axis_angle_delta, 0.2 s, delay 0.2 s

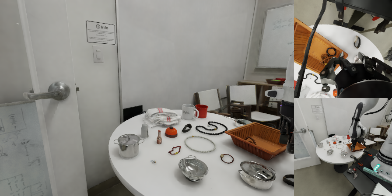R 341 -43 108, -1 1 -100, -23 97 1, 58. Camera 430 639 403, 61 -75 -25, -78 -63 1

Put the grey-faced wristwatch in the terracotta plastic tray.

position: -3.2 3.4 -1.3; rotation: -0.04 -0.08 1.00 10.5; gripper: 5.8
